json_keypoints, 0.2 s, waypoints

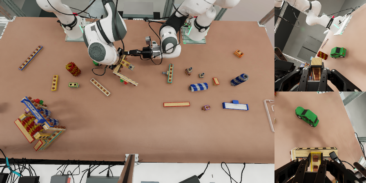R 376 -99 204, -46 10 -88, -75 49 45, 32. L 311 -56 183, -2 -99 -11, -45 11 -88, 32. Camera 839 24 935, -32 0 -95, -1 100 0
{"right": {"points": [431.5, -110.3, 309.6, 395.0, -111.2, 192.4, 356.4, -86.2, 215.6]}, "left": {"points": [314.2, 62.8, 196.7, 299.3, -53.6, 160.3, 323.1, -59.3, 206.5]}}

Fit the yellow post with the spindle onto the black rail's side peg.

{"right": {"points": [432.9, -108.7, 305.4, 384.5, -101.5, 195.3, 369.3, -92.2, 204.5]}, "left": {"points": [314.4, 62.4, 196.7, 306.8, -55.7, 174.4, 316.0, -57.9, 192.4]}}
